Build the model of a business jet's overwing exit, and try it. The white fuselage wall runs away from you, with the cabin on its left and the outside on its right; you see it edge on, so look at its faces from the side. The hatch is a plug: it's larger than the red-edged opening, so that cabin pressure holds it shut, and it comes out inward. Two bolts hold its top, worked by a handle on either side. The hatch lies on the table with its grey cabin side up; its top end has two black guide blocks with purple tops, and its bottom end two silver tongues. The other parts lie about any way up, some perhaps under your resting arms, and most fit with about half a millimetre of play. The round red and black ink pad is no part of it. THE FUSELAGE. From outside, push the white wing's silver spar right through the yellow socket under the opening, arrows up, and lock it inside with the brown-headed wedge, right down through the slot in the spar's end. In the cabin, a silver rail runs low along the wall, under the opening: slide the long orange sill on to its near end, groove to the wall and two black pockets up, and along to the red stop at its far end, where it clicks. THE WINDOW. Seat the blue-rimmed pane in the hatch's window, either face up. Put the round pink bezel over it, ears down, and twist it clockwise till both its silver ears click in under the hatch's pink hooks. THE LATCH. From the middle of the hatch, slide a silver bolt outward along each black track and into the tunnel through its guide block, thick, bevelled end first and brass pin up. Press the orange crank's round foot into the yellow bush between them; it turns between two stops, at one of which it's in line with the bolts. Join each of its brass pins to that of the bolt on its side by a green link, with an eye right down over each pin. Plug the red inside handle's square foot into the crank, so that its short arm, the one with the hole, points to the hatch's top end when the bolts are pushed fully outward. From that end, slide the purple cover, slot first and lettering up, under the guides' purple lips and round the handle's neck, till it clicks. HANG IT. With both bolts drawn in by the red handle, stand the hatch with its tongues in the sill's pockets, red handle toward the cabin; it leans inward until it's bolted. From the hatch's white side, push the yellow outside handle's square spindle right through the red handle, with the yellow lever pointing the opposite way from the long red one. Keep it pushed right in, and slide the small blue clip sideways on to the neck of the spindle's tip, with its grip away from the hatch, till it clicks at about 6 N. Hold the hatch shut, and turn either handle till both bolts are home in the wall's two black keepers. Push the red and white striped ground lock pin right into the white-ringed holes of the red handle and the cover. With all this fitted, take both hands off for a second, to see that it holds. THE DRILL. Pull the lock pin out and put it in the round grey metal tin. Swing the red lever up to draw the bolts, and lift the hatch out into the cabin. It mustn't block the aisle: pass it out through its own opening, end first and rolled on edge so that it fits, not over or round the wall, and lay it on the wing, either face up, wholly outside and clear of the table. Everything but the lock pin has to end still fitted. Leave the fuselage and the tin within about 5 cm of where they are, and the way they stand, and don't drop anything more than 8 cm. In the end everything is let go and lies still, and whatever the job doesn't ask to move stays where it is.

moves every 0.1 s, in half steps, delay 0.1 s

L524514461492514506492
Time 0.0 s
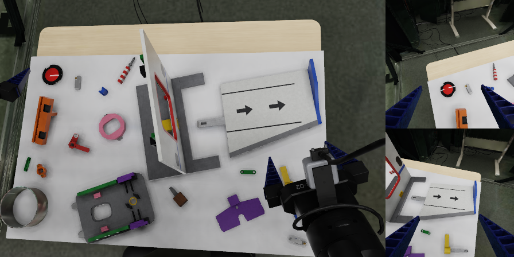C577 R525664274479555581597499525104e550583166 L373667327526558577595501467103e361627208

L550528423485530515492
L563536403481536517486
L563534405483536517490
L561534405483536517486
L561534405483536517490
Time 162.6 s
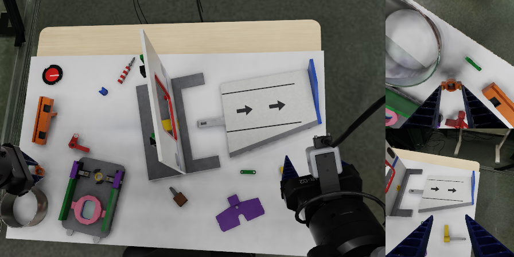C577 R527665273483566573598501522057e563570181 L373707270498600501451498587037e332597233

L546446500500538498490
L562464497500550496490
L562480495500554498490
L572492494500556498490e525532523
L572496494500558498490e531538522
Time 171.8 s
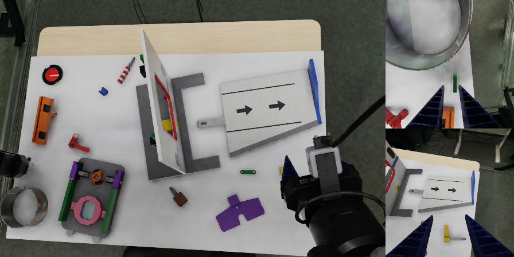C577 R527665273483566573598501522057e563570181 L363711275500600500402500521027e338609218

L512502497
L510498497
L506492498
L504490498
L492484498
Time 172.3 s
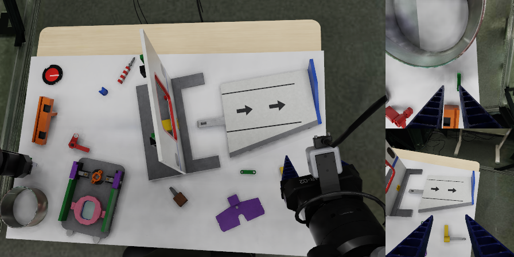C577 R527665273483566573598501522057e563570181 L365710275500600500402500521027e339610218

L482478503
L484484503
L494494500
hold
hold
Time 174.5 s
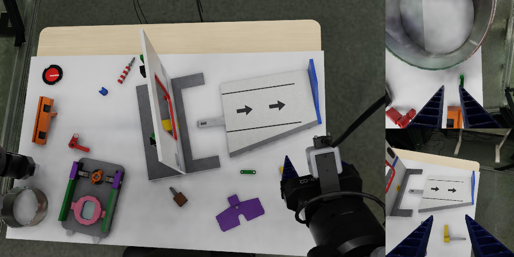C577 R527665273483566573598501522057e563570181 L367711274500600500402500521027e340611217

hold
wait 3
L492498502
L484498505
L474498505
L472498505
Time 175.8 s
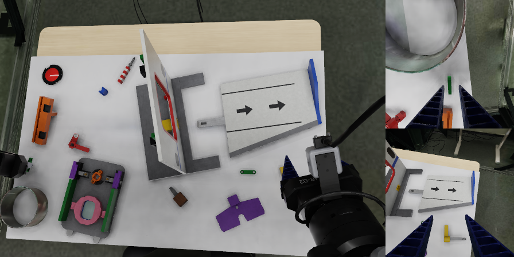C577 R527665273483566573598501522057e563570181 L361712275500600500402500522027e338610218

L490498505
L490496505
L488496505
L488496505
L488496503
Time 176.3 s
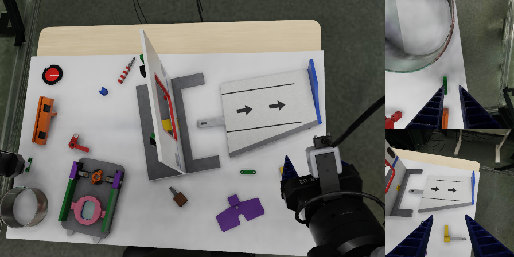C577 R527665273483566573598501522057e563570181 L359712276500600500402500522027e338609218

L490498503
L490498503
L492498502
L494498502
L496498500
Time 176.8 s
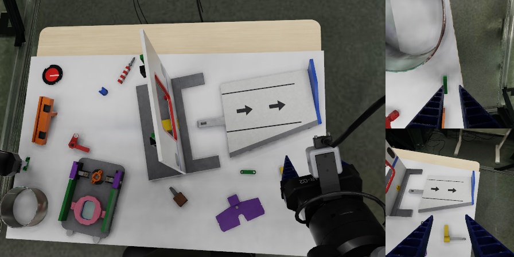C577 R527665273483566573598501522057e563570181 L358711276500600500402500522027e337608218

L496498502
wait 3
L500482500502502500500
L502464500
L502472498504524492507
L502488500509546486507
L492498498511550485508
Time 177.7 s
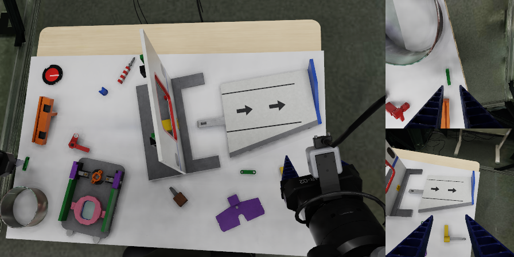C577 R527665273483566573598501522057e563570181 L359706277505600503406504535031e334605217

L494500496509548486500
L490500497509548486506
L492500494509548486500
L490500495509548486505e500502502
L492500496509548486500e506510506
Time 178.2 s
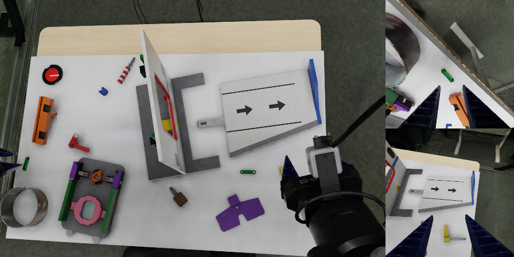C577 R527665273483566573598501522057e563570181 L358705277522597507434510574041e331599217

L492500502509548486506
L492498502509548486500
L494498504509548484506
L494498502509548484500
L496498504509548484505
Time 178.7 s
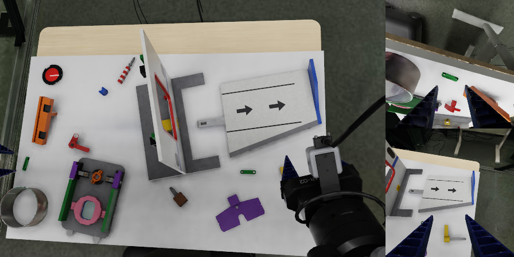C577 R527665273483566573598501522057e563570181 L357705275538593501477508597049e334602222

L494498504509548484500
L496498504509548484505
L496498502509548484500
L500500502504526492500
L500500502
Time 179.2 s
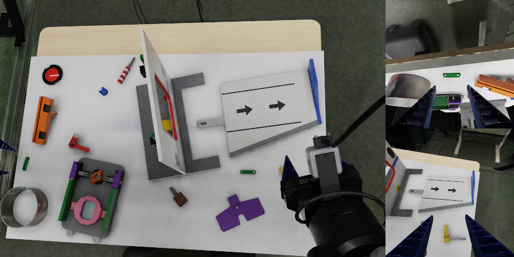C577 R527665273483566573598501522057e563570181 L355704276549587490521499598056e340606236

hold
hold
hold
L506514496500500500495
L510524495500500500495
L514526495
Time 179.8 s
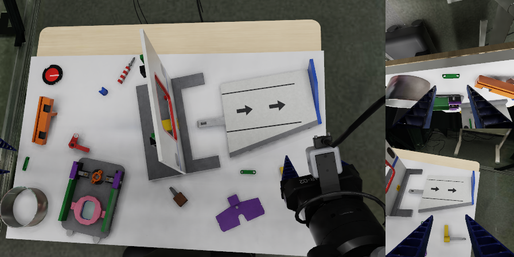C577 R527665273483566573598501522057e563570181 L356705275549587490522500598053e341607238

L508514500
L506510500
L506512500
L510514499
L506510500
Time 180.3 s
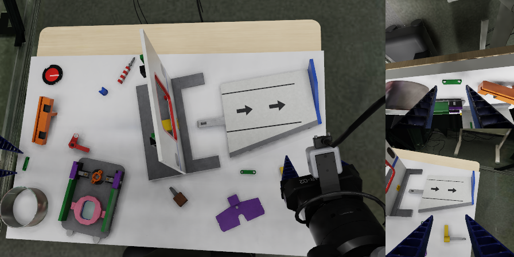C577 R527665273483566573598501522057e563570181 L358709275549587490522500598051e344609239

L506510500
L506512500
L508510498
L504504500
hold
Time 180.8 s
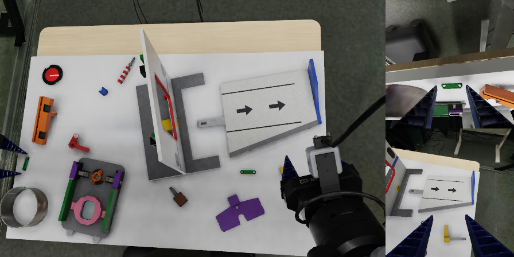C577 R527665273483566573598501522057e563570181 L359711275549587490522499598051e346610240

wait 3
L502502498500498500495
L502502500500498500495
L500500500500500500490
L498498502500500500490
L500498502500500500490
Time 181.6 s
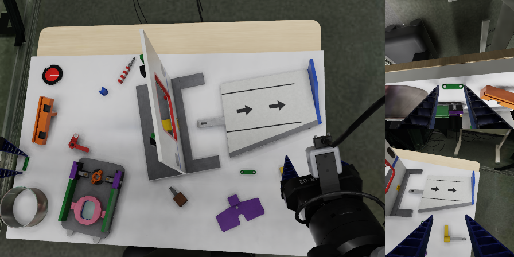C577 R527665273483566573598501522057e563570181 L359712274549587490521500598042e346610240

L500498500500500500490
L500500500500500500490
L498500500500500500495
L498500500500500500495
L500498502500500500495
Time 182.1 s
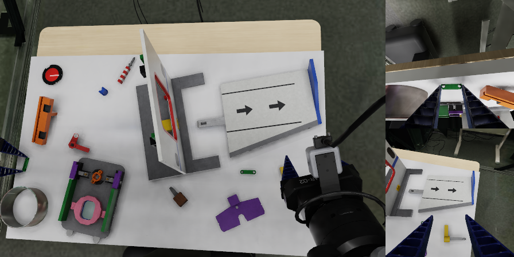C577 R527665273483566573598501522057e563570181 L359712275549587490521500598037e346610240

L502498502500500498505
hold
hold
hold
hold
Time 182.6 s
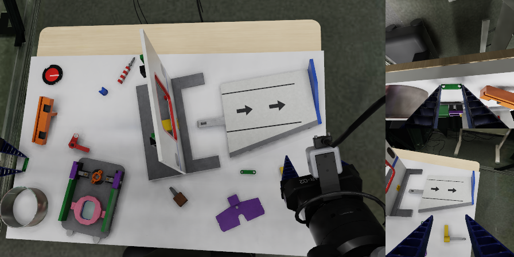C577 R527665273483566573598501522057e563570181 L359712274549587489521500598037e345610240

L502484502
L500470500
L496462498
L498462496
L500478498
L498494498
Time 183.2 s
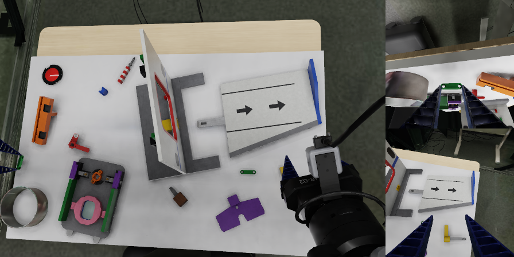C577 R527665273483566573598501522057e563570181 L359705275549586490521500598037e340607234

hold
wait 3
L523482511515512511500
L545464526531526520500
L566454531541536524500
L572458528539536522500
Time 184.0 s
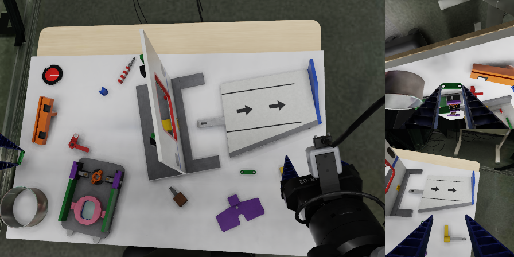C577 R527665273483566573598501522057e563570181 L364700279539592497531489594037e335603228

L567472525537536522500
L563480525537534522500
L563488523535534520500
L563494523535534520500
L567498527535532520500
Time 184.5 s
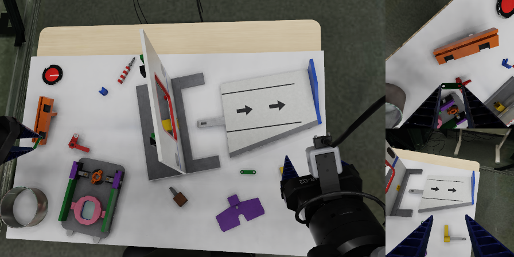C577 R527665273483566573598501522057e563570181 L377696287520596521562471573037e332600223

L569498527535532520500
L567498525535532522500
L567496527535532522500e541554480
L567498525535532520500e545554478
L563500523535532520500
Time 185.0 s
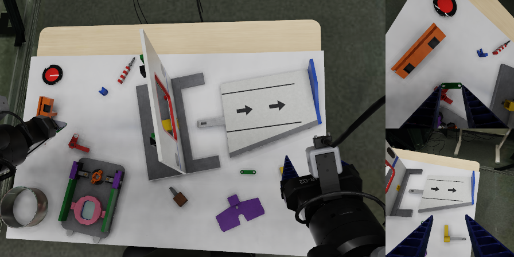C577 R527665273483566573598501522057e563570181 L391695295510589545584468544037e339610221

L563502521535532522500
L561504523535530522500
L561512521533530522500
L559518521533532522500
L561526523533532522500
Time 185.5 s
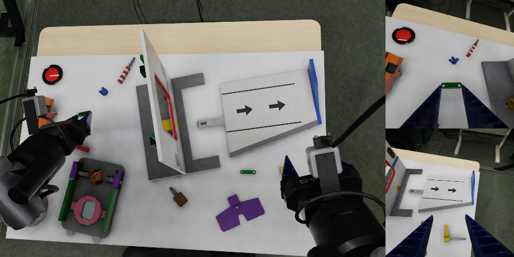C577 R527665273483566573598501522057e563570181 L407695304510569572598480505037e352622216

L559534523533530524500
L551542517529526521500e565534485
L539548514523522517500e563528487
L514558505510510509500
L500562500
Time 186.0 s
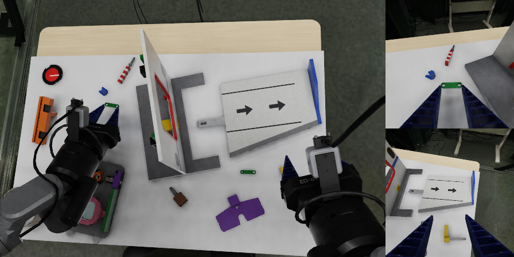C577 R527665273483566573598501522057e563570181 L420702310518550585598499480037e366629213

L496544500
L498526502
L502510502
hold
hold
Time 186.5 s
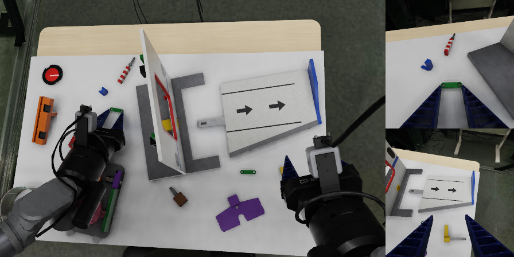C577 R527665273483566573598501522057e563570181 L419712309518550585598501479037e372631215

hold
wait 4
L500500500500500500514
L500500500500500500512
L500500500500500500508
hold
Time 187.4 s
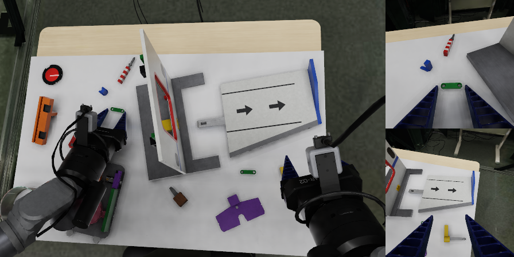C577 R527665273483566573598501522057e563570181 L420712310518550585598500479048e372631214

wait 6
L498478494
L495456486
L492442496502494496500
L493438512504488494500
L491436551503480490500
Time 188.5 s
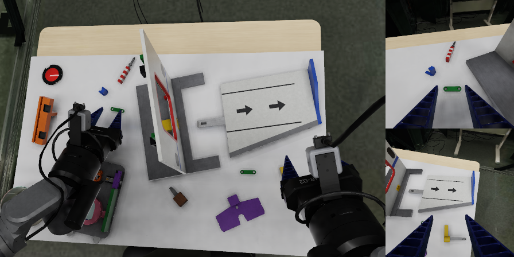C577 R527665273483566573598501522057e563570181 L419703309517549586598500481048e368630213

L484438577503472486500
L487430595505474482500
L491432593501478480500
L493430590499480478500
L506422588499482476500
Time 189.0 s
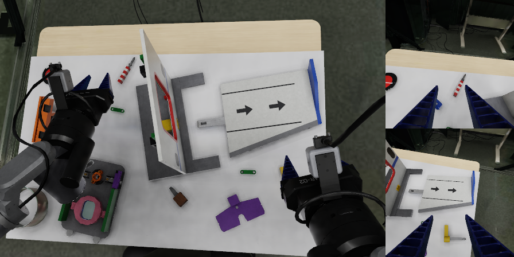C577 R527665273483566573598501522057e563570181 L416690326506547588599487501048e370630220

L516418581497482474500
L524412577496484470500
L534410568494490466500
L537410562492492466500
L549406550494498468500
